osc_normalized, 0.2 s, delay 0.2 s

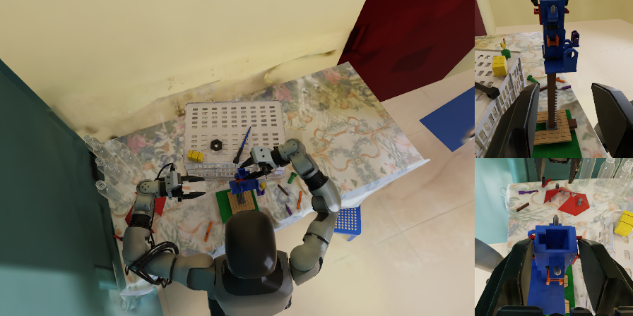R 293 -1 350, -17 85 -51, 98 18 -3, 34. L 266 141 310, 6 -99 -14, -100 -6 0, 41. Camera -43 47 1163, 43 -3 -90, -6 -100 0

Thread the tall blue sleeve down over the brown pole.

[-0.004, -0.006, -0.008, 0.000, 0.000, 0.000, 1.00, 0.000, 0.000, 0.000, 0.000, 0.000, 0.000, -0.01]
